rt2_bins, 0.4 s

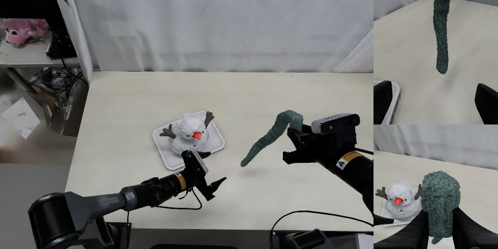R 224 -204 438, 76 33 -56, 36 -93 -5, 21. L 210 -34 192, 49 -76 -43, -85 -52 -4, 86. Camera -44 40 958, 47 2 -88, 4 -100 0

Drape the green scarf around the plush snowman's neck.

0 120 136 137 126 122 142 255 127 116 116 128 129 124 50
